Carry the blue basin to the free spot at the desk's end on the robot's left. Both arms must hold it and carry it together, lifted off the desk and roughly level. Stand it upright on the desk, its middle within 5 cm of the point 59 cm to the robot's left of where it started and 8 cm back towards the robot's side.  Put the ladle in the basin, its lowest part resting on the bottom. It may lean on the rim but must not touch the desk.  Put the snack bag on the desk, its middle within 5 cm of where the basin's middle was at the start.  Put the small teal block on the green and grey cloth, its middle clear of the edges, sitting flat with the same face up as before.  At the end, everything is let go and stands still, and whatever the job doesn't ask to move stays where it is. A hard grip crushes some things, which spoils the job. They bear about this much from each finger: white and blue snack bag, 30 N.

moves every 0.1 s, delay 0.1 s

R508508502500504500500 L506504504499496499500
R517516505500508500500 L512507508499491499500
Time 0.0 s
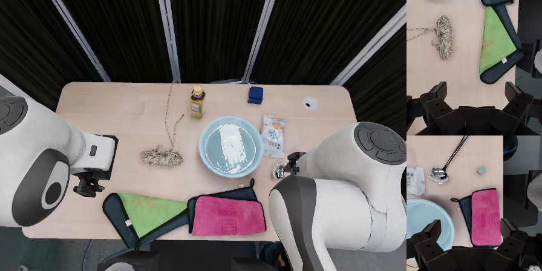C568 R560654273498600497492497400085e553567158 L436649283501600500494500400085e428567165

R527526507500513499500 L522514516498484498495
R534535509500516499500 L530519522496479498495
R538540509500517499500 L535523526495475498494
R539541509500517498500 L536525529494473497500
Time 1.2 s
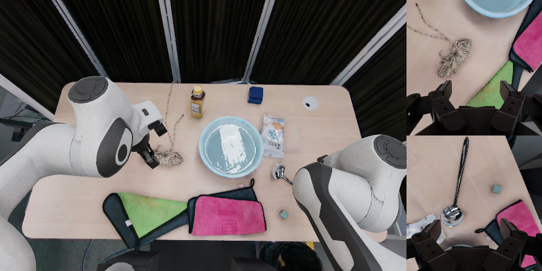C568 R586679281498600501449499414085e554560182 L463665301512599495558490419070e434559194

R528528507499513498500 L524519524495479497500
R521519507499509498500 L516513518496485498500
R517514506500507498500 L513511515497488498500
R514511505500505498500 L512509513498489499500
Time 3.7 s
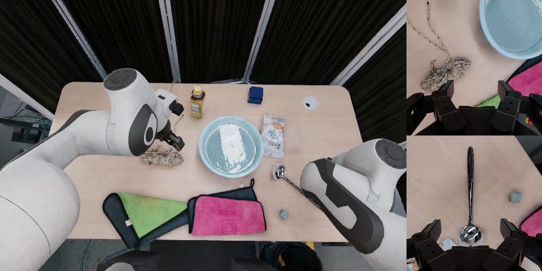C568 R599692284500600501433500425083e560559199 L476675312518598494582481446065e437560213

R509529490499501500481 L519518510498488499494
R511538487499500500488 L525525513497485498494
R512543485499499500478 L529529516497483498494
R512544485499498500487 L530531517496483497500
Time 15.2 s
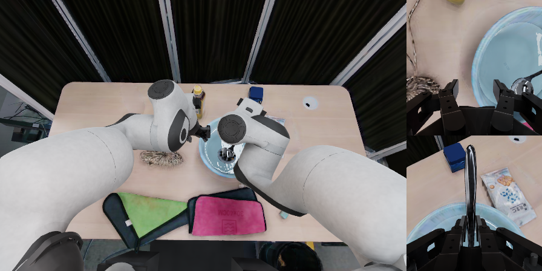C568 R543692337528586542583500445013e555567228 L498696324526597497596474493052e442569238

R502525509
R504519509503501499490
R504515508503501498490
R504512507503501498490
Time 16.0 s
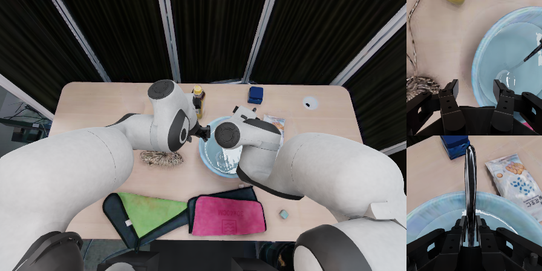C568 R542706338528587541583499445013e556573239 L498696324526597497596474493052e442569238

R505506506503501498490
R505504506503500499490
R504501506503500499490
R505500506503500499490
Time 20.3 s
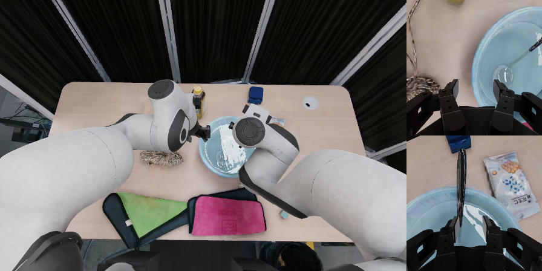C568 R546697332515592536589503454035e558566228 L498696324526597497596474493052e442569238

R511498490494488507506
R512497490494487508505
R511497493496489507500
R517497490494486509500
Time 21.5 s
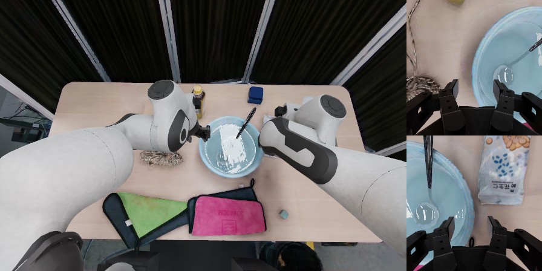C568 R563697318480598503597520489048e567565222 L498696324526597498596474493052e442569239

R494524508499496506500 L509526501
R496521510501497504500 L510525502
R498518512502498503500 L510523502
R499516513503498502500 L509519503
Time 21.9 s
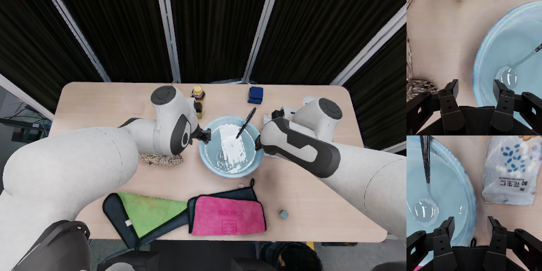C568 R561702317476597500597524491048e571567226 L499701324526597498596474493052e443571241

R500515513503498501500 L508517504
R501511513503499501500 L507512504
R501511512 L507511505
R501512512 L507512505
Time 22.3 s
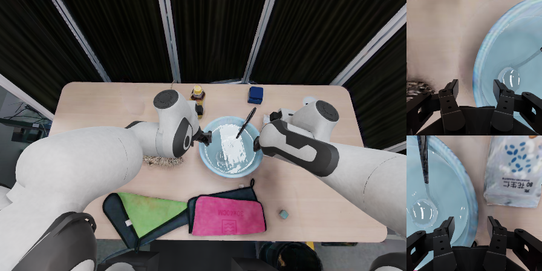C568 R560705317474597500596525492048e574569228 L500705323526597498596474493052e443572244

R501513512 L508513505
R501512512 L508513505
R501510512 L507511505
R502508512 L507508505
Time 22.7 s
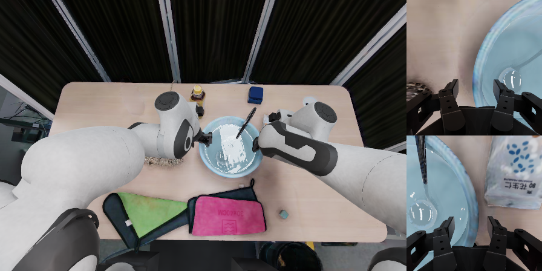C568 R560707318474597500596526492048e574570229 L500707323526597498596474493052e444573245

R503506512 L506506506
R503505512 L506505506
R503505512 L505504506
R502505510 L503504504
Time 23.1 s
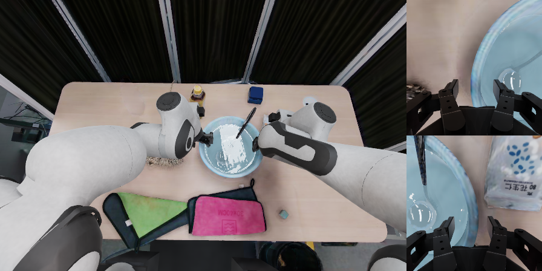C568 R560708318474597500596526493048e575570230 L501708324526596498596474493052e444574246

R501505506 L500503503
R500503503 L498502501
L498500500
hold
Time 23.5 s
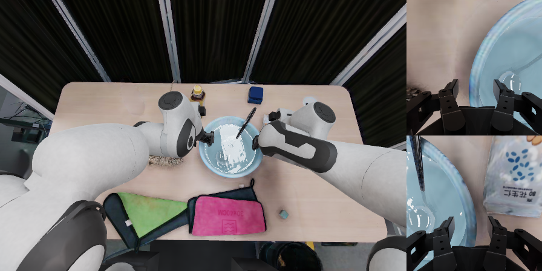C568 R560709320474596502596526493048e576571232 L502710325526596497596474493052e445575247

R500498499 L499498499
R500498499 L500498499
R501498499 L500498499
R501498499 L499498499
R501498499 L499498499
R501498498 L499498499
R501498498 L499498499
R501498498 L499498499
R501499498500500500460 L499498499500500500460
R500499498499500500460 L499498499500500500460
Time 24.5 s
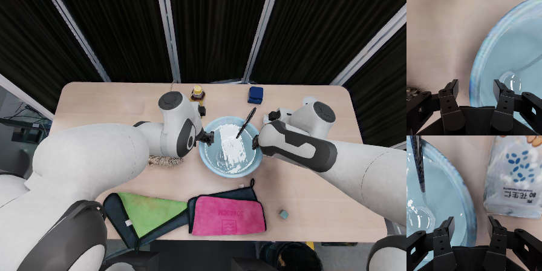C568 R560709321474596502596526493046e576572232 L502710325526597497596474493050e445575247

R500500498499500500460 L499499499500500500460
R500500498499500500464 L499499499500500500462
R500500498499499500473 L499500498500500500472
R500500498499499500482 L499500498500500500481
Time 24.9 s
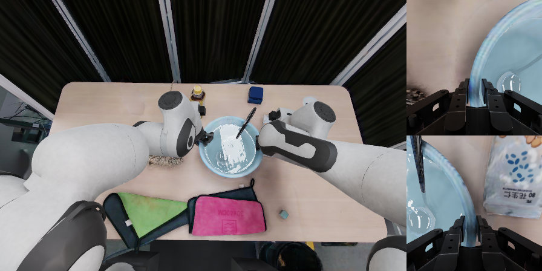C568 R560709321474596502596526493017e576572232 L502709325526597498596474493019e445575247

R500500498500499500485 L500500498500500500485
R500500498500499500485 L500500498500500500485
R500500498500499500485 L500500498500500500485
R500500498
R500500498
R500500498
R500500498
R500500498
R500500498
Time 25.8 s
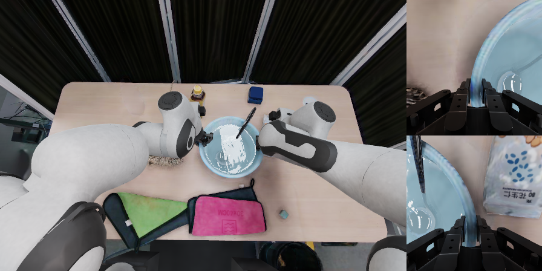C568 R560709321474596502596526493015e576571232 L502709325526597498596474493015e445575247

R500500498
R500500498
R500500498
R500500498
R500500498
R500500498
R500500498
R500500498
R500500498
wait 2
R500490498 L501490501
R499479499 L501479501
R497465499 L499465501
R495452502 L496451504
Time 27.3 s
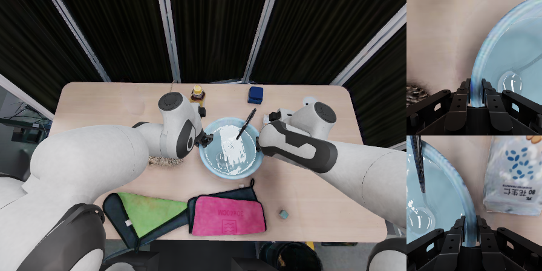C568 R560708319473596501596527493015e575571231 L502709323525597496596474492015e445574246

R484447504 L486445506
R473447505 L475445507503498499490
R461459503 L462456504503498499490
R452471501 L454468502503498499490
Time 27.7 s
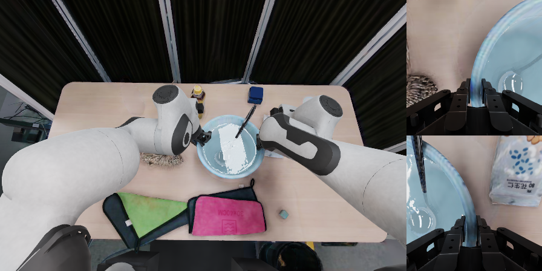C568 R557698318473596500596527492014e569566225 L498699322525597495596474492015e443570239

R449481499 L450478501
R448486499 L449483502
R448488501 L450484504503499500490
R449488503503501499490 L451484507504499500490
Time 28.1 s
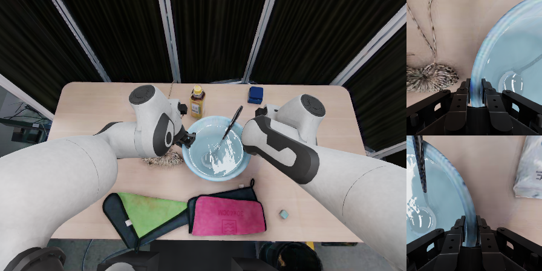C568 R543695315473596499596527493014e563564222 L485697318526597494596474493015e439566233

R449488505503501499490 L451483508504499499490
R449487505503501499490 L450482509504499499490
R448487505503501499490 L450481509504499499490
R447487505504501499490 L449481509505499499490
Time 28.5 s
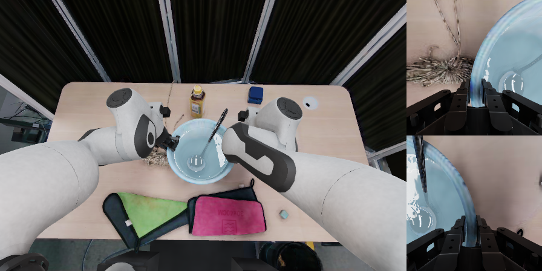C568 R529696312473596498596527493014e559564221 L471698316525596493596474493015e436564229

R447487506504501499490 L449481509505499500490
R447488506504501499490 L449481509505499500490
R447488506504501499490 L449481509505498500490
R446489506504501499490 L448482509505498500490
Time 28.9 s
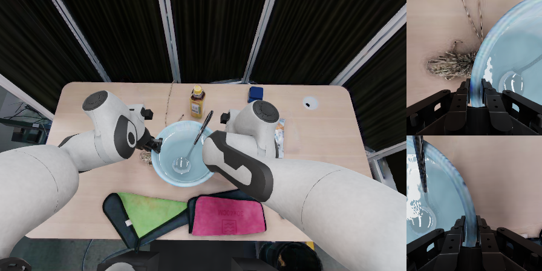C568 R515695310473596498596526493014e556564222 L457697314526596493596474493015e433563226

R446490507504501499490 L447482509505498500490
R445491507503501500490 L447482509505498500490
R444492508503500501490 L446482510505498500490
R443492509503500501490 L445482510505499500490
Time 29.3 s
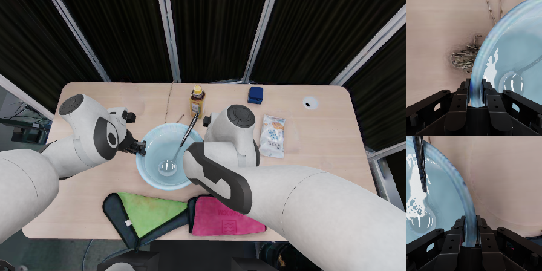C568 R501695307475597499597525493014e553564222 L443698311526596493596473493016e431562224

R442492510503500501490 L444481511505499501490
R442492510503500502490 L443481511505499501490
R441492510503500502490 L443481511505499501490
R441493509502501502490 L443481511505499502490
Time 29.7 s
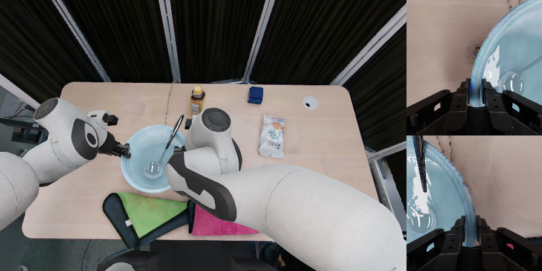C568 R487695305476597500597524493014e552565225 L429698309528596494596472494016e428562223

R441493509 L442481511505500502490
R440494509502501502490 L442481512505500502490
R439494510502501502490 L441480513504500502490
R439494510502502503490 L440480513504500503490
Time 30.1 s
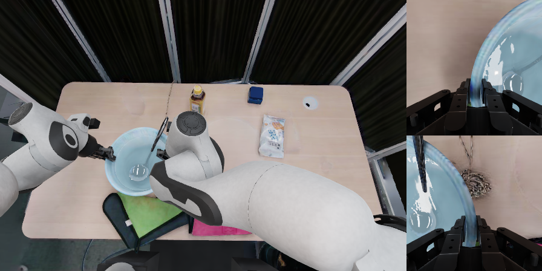C568 R474695303476597500597524494014e549567229 L415698306528596495596472495016e425562223

R438494509501502503490 L440481514504501503490
R438495509501502503490 L440483514504501502490
R438495509501502502490 L440485514503501502490
R438496508 L440487514503501502490
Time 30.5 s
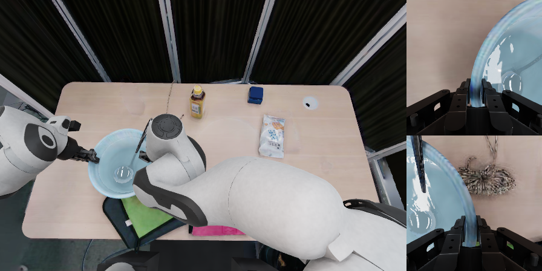C568 R459695301476597500597524495014e545570234 L401697304528596496596472495015e422562222

R437496507 L439488514502501502490
R438496507 L439488513502502502490
R437496506 L439488513502502502490
R437496506 L439488513502502503490
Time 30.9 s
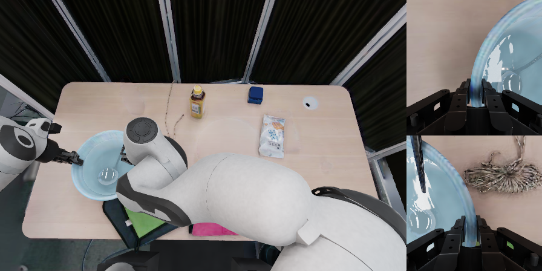C568 R445695299475597501597525495015e539574238 L387697302528596497596471495015e419563224

R437496506 L439489513502501503490
R437497506 L438489513501501503490
R437499505 L438491512501501503490
R436501505 L438494512501502503490
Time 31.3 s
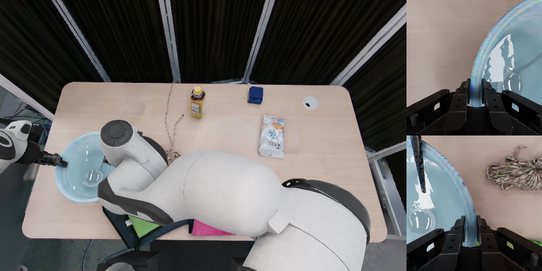C568 R431695298475597501597525495015e532578241 L373697300528596497596472495015e415565227

R443511505 L445503513501502503490
R452517506 L453510514501502503490
R461520507 L463512515
R471521509 L473513517
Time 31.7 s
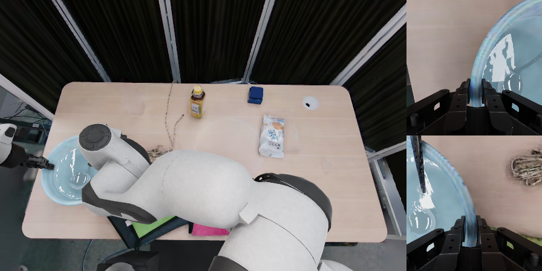C568 R419698296475597500597525495015e525584244 L361700298528596497596472495015e410568231

R478518511 L479511519502501502490
R481515512502502501490 L483508520503501502490
R482510512502502502490 L484504520503501503490
R482508511503503502490 L483502519504501503490
